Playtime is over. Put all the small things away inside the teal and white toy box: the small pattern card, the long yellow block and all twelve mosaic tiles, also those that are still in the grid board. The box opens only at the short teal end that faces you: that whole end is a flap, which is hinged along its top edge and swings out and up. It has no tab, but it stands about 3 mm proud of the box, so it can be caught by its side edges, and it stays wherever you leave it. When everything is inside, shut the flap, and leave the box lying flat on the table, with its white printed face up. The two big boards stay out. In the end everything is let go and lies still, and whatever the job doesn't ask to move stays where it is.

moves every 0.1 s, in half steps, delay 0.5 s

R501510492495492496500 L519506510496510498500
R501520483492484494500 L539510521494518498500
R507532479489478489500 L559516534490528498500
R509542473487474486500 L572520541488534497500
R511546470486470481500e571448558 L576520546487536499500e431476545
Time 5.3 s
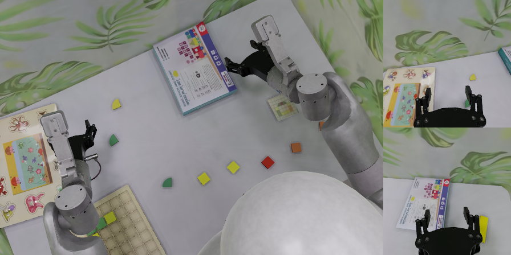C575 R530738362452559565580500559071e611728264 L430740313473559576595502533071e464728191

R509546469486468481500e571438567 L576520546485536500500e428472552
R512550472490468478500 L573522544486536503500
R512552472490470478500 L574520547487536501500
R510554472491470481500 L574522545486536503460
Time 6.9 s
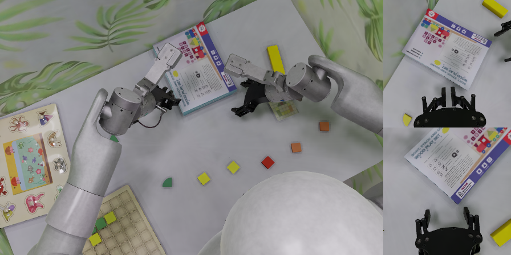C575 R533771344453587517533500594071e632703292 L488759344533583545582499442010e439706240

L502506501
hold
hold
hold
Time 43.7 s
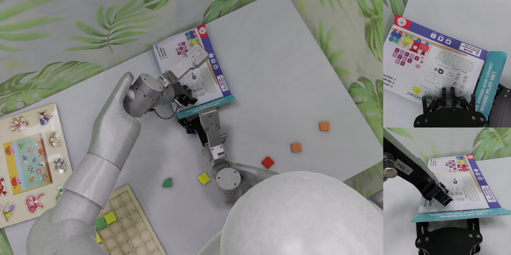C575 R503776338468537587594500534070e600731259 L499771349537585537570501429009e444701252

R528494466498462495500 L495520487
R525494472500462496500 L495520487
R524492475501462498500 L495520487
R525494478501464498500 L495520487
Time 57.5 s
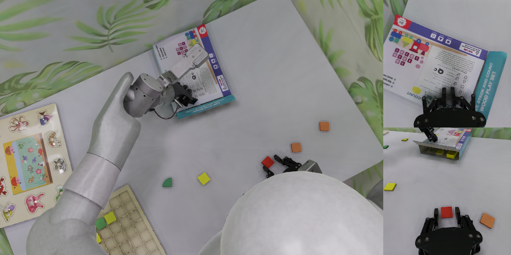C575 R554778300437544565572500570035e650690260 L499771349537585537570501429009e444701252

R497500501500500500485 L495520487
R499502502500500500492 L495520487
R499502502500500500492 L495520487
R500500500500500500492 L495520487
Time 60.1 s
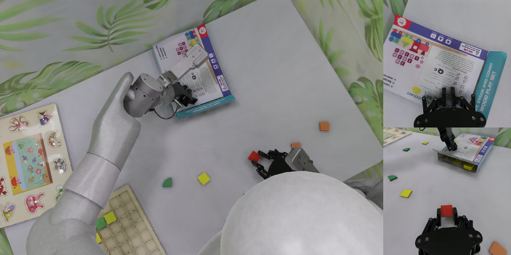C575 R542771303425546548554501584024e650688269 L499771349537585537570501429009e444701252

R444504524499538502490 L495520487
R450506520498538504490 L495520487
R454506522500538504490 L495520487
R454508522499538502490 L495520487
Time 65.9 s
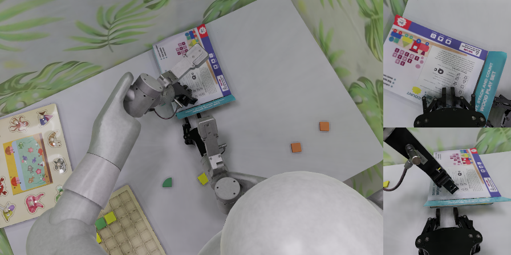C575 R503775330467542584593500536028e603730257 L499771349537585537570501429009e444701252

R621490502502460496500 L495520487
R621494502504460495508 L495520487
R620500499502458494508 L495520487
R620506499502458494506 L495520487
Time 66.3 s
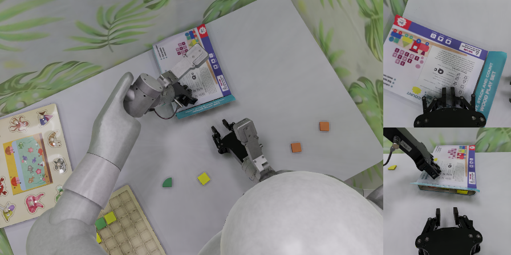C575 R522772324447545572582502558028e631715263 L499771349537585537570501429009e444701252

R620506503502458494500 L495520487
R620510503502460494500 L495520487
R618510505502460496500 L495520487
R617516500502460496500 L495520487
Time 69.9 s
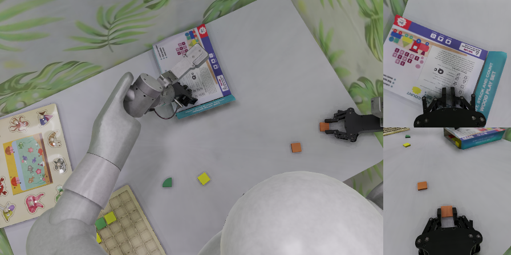C575 R594780326410544503504501600023e649684281 L499771349537585537570501429009e444701252

L495520487
L495520487
L495520487
L495520487
R500496500 L495520487
R500492500 L495520487
R501484498 L495520487
R501478498 L495520487
R477468497501510498490 L495520487
R454462496501520498490 L495520487
R429470478496524498490e501422533 L495520487
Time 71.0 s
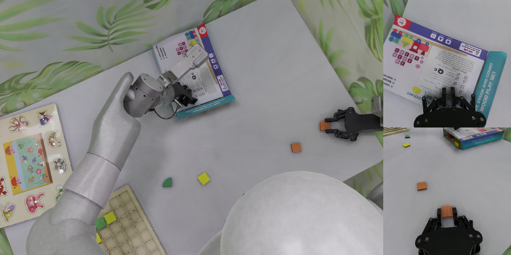C575 R594779327410544503504501600023e649683281 L499771349537585537570501429009e444701252

R414482477494532498490e496442531 L495520487
R405490473494534499490 L495520487
R404496470494534499490 L495520487
R401494482497536501490 L495520487
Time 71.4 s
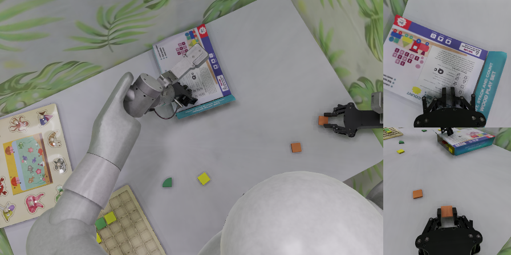C575 R590773329411543511511498599023e650676283 L499771349537585537570501429009e444701252

R396492488498538504490 L495520487
R395490497500540504490e507590423 L495520487
R392490498499542506490e490612415 L495520487
R390492499501540507490 L495520487
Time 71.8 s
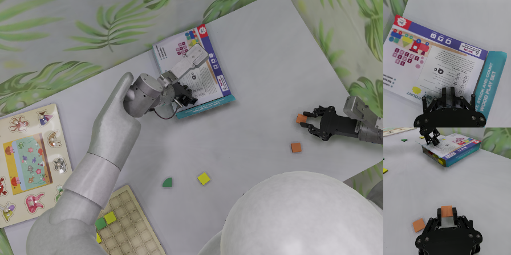C575 R573770328417545532535499594023e651667287 L499771349537585537570501429009e444701252

R389496500501540507490 L495520487
R389500500499540506490 L495520487
R389502500499542506490 L495520487
R387506506499540506490 L495520487
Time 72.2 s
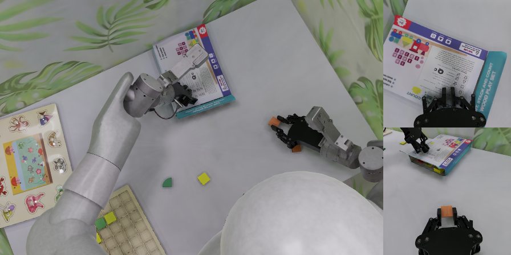C575 R555771326429547553559498581023e651680275 L499771349537585537570501429009e444701252

R385512510499540506490 L495520487
R399512522502532505490 L495520487
R411512530502524505490 L495520487
R444510535501514503490 L495520487
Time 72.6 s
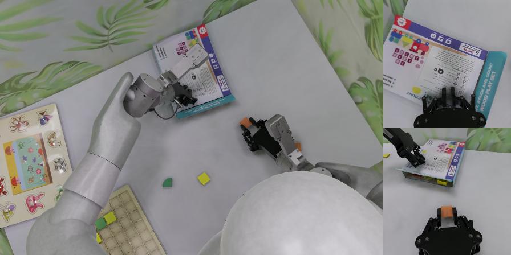C575 R536773326447546571580498560023e639706259 L499771349537585537570501429009e444701252

R463506530501506503490 L495520487
R486504518 L495520487
R495500507 L495520487
L495520487
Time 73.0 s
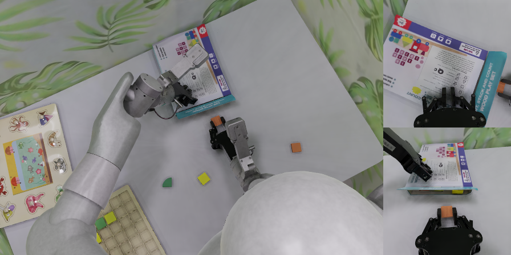C575 R517776329466545583592499539023e615726250 L499771349537585537570501429009e444701252

L495520487
L495520487
L495520487
L495520487
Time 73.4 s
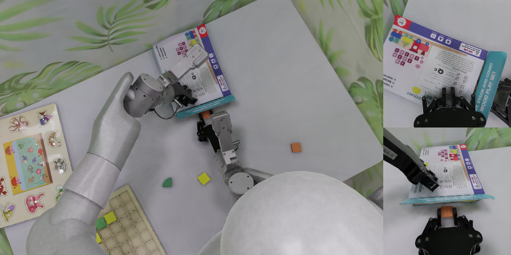C575 R511778334470544584594499534023e604730251 L499771349537585537570501429009e444701252

L495520487
R498500506 L495520487
R495500511 L495520487
R494500515 L495520487
R495500517 L495520487
R496500516 L495520487
R496500516 L495520487
R495500513502500501490 L495520487
R496500516 L495520487
R496502516 L495520487
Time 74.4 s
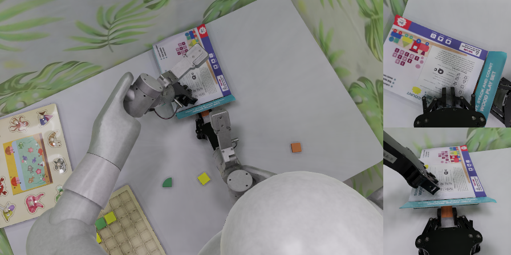C575 R510778335469544584594500534023e604730252 L499771349537585537570501429009e444701252

R496502516502500501490 L495520487
R497500512 L495520487
R497500512 L495520487
R496502514502500501490 L495520487
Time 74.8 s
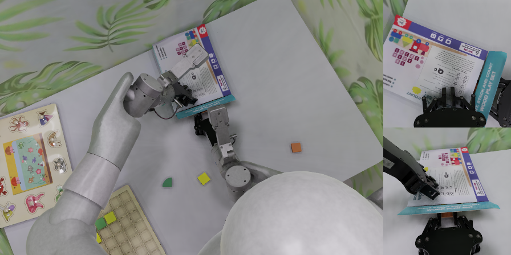C575 R509778338469543585594500534023e602731254 L499771349537585537570501429009e444701252

R496502516 L495520487
R496502516 L495520487
R497502512502502501490 L495520487
R499502508 L495520487
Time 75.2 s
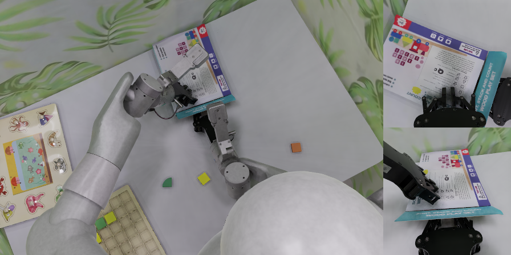C575 R508778341469542585594500535023e601731255 L499771349537585537570501429009e444701252

R500502504 L495520487
L495520487
L495520487
L495520487
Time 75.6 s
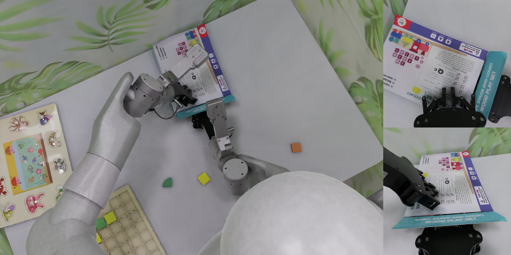C575 R507778343468541586594500535023e600731256 L499771349537585537570501429009e444701252

L495520487
L495520487
L495520487
L495520487
R501500498500500500514 L495520487
R502500496500500500505 L495520487
R505496489 L495520487
R506494481 L495520487
R513490460 L495520487
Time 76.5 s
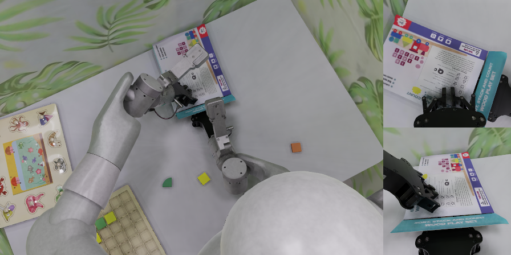C575 R507778344469540586594500534023e599731257 L499771349537585537570501429009e444701252

R518490442 L495520487
R533488432496490498500 L495520487
R546484428493482497500 L495520487
R562484437493470497500 L495520487
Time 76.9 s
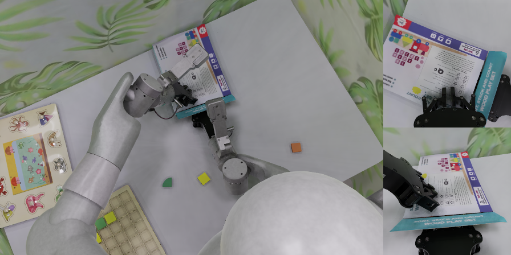C575 R507778343469541586594500534028e600731256 L499771349537585537570501429009e444701252

R570484447494462498500 L495520487
R580484467500460496500 L495520487
R574486475501460498500 L495520487
R572488479501460498500 L495520487
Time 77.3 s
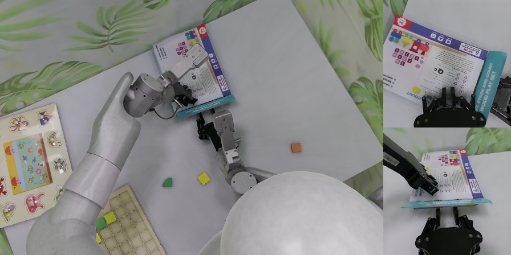C575 R512775333466542584593500537028e609728252 L499771349537585537570501429009e444701252

R571490480502458496500 L495520487
R570492480503458497500 L495520487
R570496480503458497500 L495520487
R572502479502458496508 L495520487
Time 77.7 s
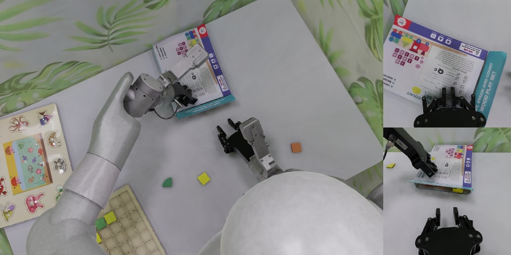C575 R524772324446545571580501560028e632714256 L499771349537585537570501429009e444701252

R572502479502458496508 L495520487
R572506479500458496506 L495520487
R570508480499458497500 L495520487
R569510481501458498500 L495520487
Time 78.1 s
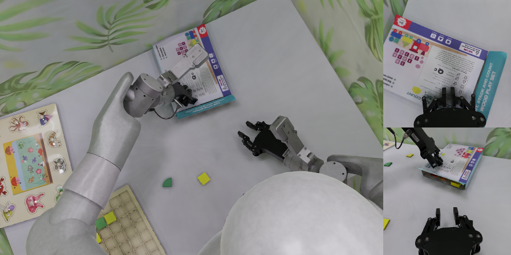C575 R537769321428543554560501580028e648693269 L499771349537585537570501429009e444701252

R571510482501460498500 L495520487
R570512484501462498500 L495520487
R566512487503462499500 L495520487
R554512490502466501500 L495520487
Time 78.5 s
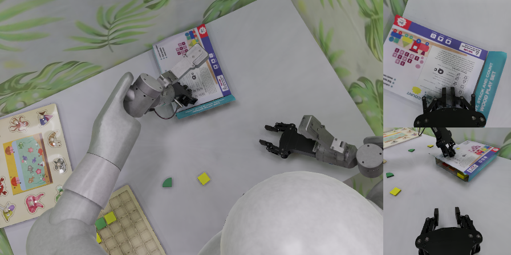C575 R551769317415543531534501594035e651676281 L499771349537585537570501429009e444701252

R544514493502472501500 L495520487
R528514497502482501500 L495520487
R519516497502490501500 L495520487
R506508496 L495520487
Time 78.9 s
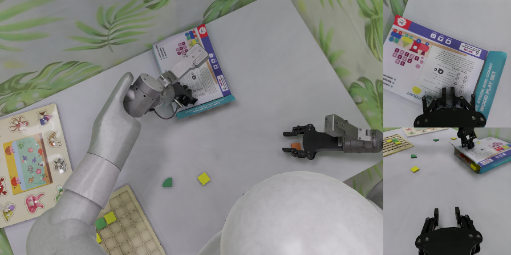C575 R564771312410544505506501600035e651671286 L499771349537585537570501429009e444701252

R500504496 L495520487
R498500495 L495520487
R499500493 L495520487
R499500493 L495520487
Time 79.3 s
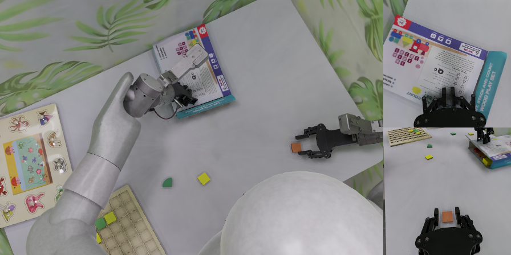C575 R573774311411544490489500599035e651675284 L499771349537585537570501429009e444701252

R499500493 L495520487
R498498495 L495520487
L495520487
L495520487
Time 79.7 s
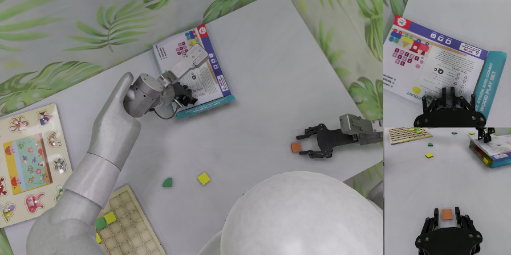C575 R574775311411544489488500599035e650676284 L499771349537585537570501429009e444701252

L495520487
L495520487
R501508503 L495520487
R503514503 L495520487
R501516507 L495520487
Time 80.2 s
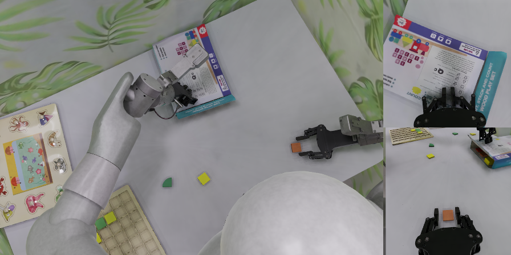C575 R573775311411544489487500599035e650677284 L499771349537585537570501429009e444701252

R501510507 L495520487
R499510506 L495520487
R498514504 L495520487
R497510501 L495520487
R499506502 L495520487
R499506502 L495520487
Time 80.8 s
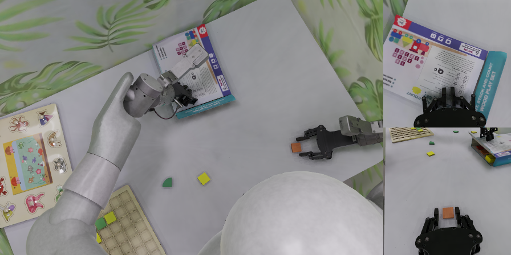C575 R574777311411544488487500599035e650679282 L499771349537585537570501429009e444701252

R499504502500502500480 L495520487
R499500502500502500480 L495520487
R499500502500500500486 L495520487
R499500502500500500493 L495520487
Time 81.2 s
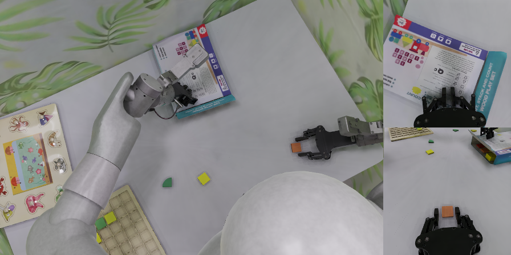C575 R574779311411544488487500599035e650682281 L499771349537585537570501429009e444701252

R501500503500500500493 L495520487
R501500503500500500493 L495520487
L495520487
L495520487
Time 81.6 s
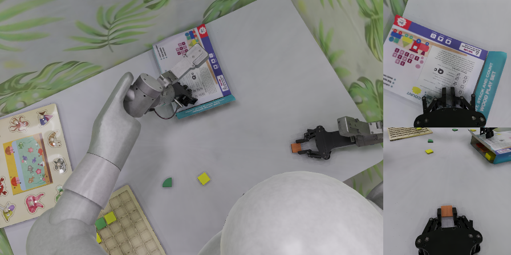C575 R574779311411544489487500599023e650682281 L499771349537585537570501429009e444701252

L495520487
L495520487
L495520487
L495520487
L495520487
L495520487
R498496499 L495520487
R498492499 L495520487
R500484500 L495520487
R502478501 L495520487
R486470503498510499490 L495520487
R470464505498520499490 L495520487
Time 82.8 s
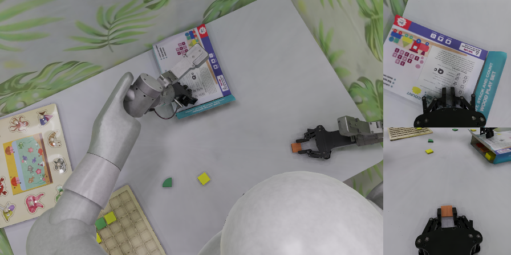C575 R574779311411544488487500599023e650682281 L499771349537585537570501429009e444701252

R454470500498528499490 L495520487
R444480500499534497490 L495520487
R438488497498536499490 L495520487
R437488499497536501490 L495520487
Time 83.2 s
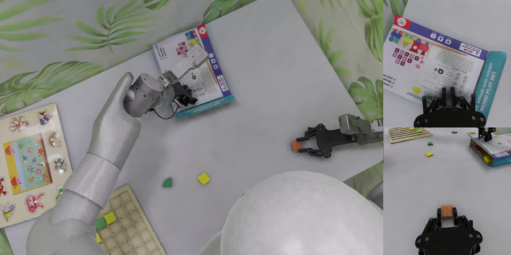C575 R573776312410543491489500599023e650678283 L499771349537585537570501429009e444701252

R435490505497538501490 L495520487
R432492506497538501490 L495520487
R430492507499538502490 L495520487
R428492511501540503490 L495520487
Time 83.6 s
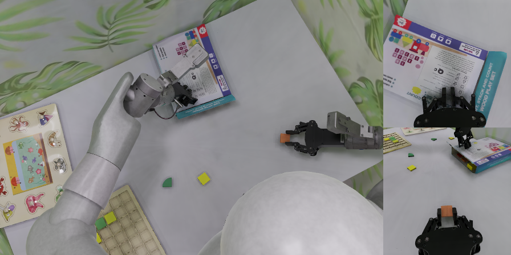C575 R563771316411544512513499599023e651671286 L499771349537585537570501429009e444701252

R428494511500540504490 L495520487
R428496511499540506490 L495520487
R427498512498540504490 L495520487
R426500514498542504490 L495520487
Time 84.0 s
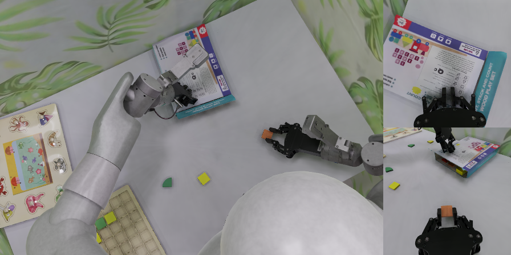C575 R551770318418546535539499592023e651676280 L499771349537585537570501429009e444701252

R424500515500542504490 L495520487
R424506515500540504490 L495520487
R424510520500540504490 L495520487
R424512526500540504490 L495520487
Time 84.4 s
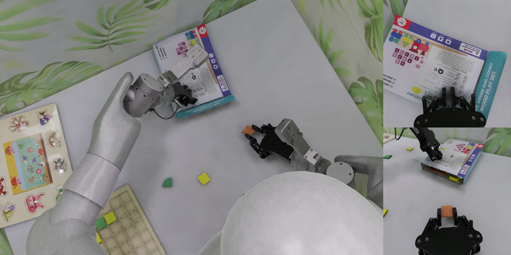C575 R539771320432546557563499577023e647694266 L499771349537585537570501429009e444701252

R427512534500534504490 L495520487
R432514543502526505490 L495520487
R454510541503516503490 L495520487
R470506535501508503490 L495520487
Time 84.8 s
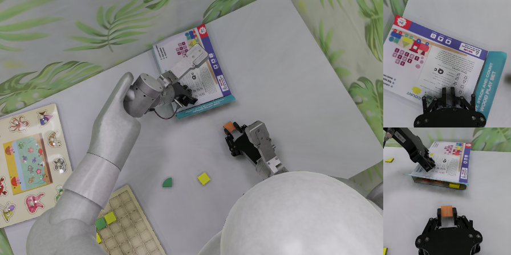C575 R526773323451546574583498556023e631715254 L499771349537585537570501429009e444701252

R489502521 L495520487
R498498510 L495520487
L495520487
L495520487
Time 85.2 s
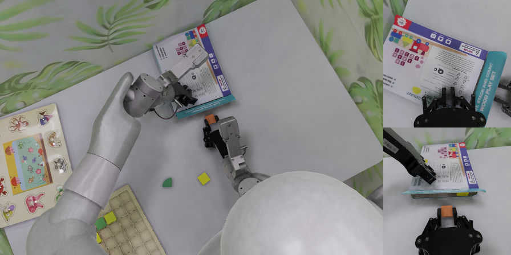C575 R513777330467545583593500537023e610728249 L499771349537585537570501429009e444701252

L495520487
L495520487
L495520487
L495520487
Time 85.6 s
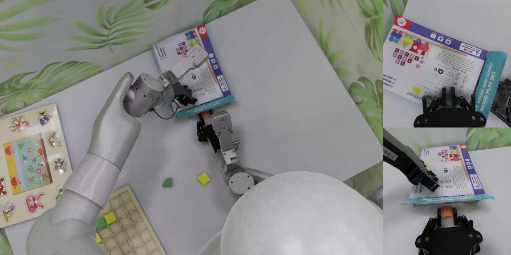C575 R511777334469544584594500534023e604730250 L499771349537585537570501429009e444701252

R499502506 L495520487
R497502512 L495520487
R494502515 L495520487
R494500508 L495520487
R496500509 L495520487
R495502513 L495520487
R494502515502500501490 L495520487
R495500513 L495520487
R495500513 L495520487
R494500515502500501490 L495520487
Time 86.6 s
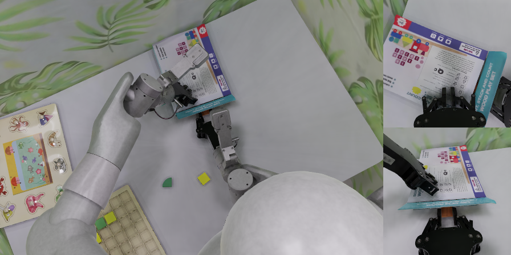C575 R510778336469544584594500534023e603730252 L499771349537585537570501429009e444701252

R494502515504500500490 L495520487
R495502511 L495520487
R495502511 L495520487
R493502512 L495520487
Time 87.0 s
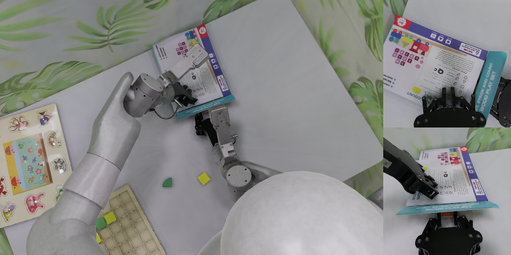C575 R509778338469544585594500534023e602731253 L499771349537585537570501429009e444701252

R494502515502500501490 L495520487
R495502513 L495520487
R498502510 L495520487
R497504507 L495520487
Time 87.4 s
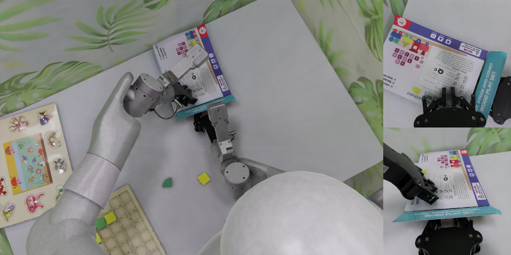C575 R508778341469542585594500534023e601731254 L499771349537585537570501429009e444701252

R498504504 L495520487
Re504500510 L495520487
Re505500509 L495520487
L495520487
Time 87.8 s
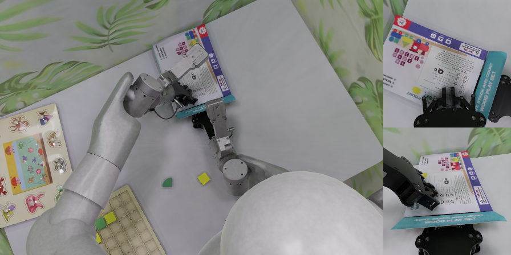C575 R507778343469541586594500534023e600731256 L499771349537585537570501429009e444701252

L495520487
L495520487
L495520487
L495520487
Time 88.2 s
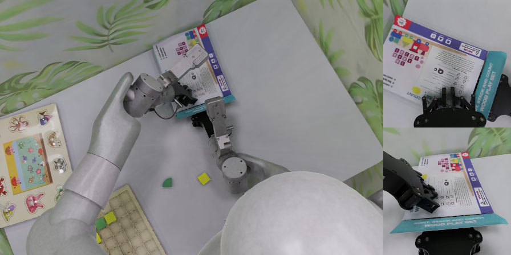C575 R507778344469541586594500534023e599731257 L499771349537585537570501429009e444701252

R500500500 L495520487
L495520487
L495520487
L495520487
R500500500500500500514 L495500487
R500500500500500500506 L495480487
R504498491 L476460485497496501500
R505492483 L459444489503492497500
R503494482 L464460493503492497500
R510492467 L457468493506484496500
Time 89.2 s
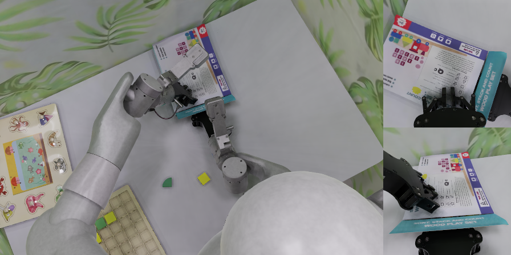C575 R507778344469541586594500534024e600731257 L498771348537585537570501429009e444701252

R517488451 L450466490510474491500
R515494461 L459478489507480494500
R521486461494492499500 L467490490507478494500
R530472454488486497500 L463486495512470492500
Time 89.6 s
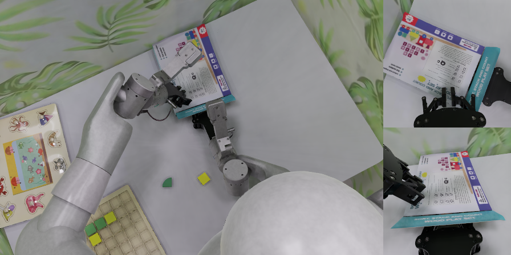C575 R507778342469541586594500534029e601731256 L493764346536586537573500431009e439700249

R538464462483476493500 L456494490513466490500e497534436
R540460478484470491500 L461498490513466490500e502532440
R542452498488468493500 L458502491514468493500
R540456504489466491500 L460504492514468493500
